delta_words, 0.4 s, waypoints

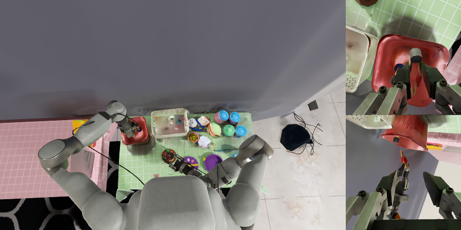R -58 1274 226, -77 26 58, -51 29 -81, 43. L -274 1278 368, 8 99 -8, -86 3 -51, 17. Camera 1486, -1 93 36, 100 1 0

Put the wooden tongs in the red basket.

R right 0 open 1 L left 8 down 6 away 4 tipaway 1 cw 1 tipleft 1 close 17
